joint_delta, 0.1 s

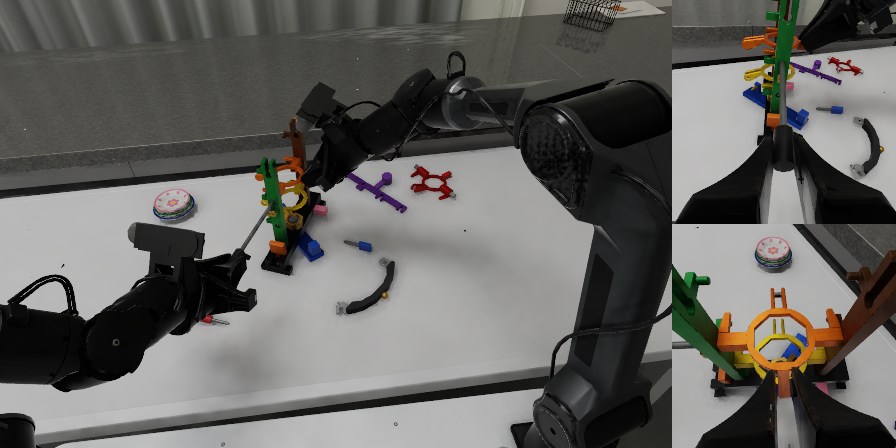R joints 17 106 -74 55 43 -83, 393 -28 143, 27 65 -71, 92 -39 -1, 8. L joints -65 70 -17 -57 -41 27, 235 86 131, 83 -42 -38, -41 -91 11, 15. Camera -172 -31 582, 72 -4 -70, -9 -99 -4

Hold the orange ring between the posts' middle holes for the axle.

R500500500500500500492 L528517487538510474485
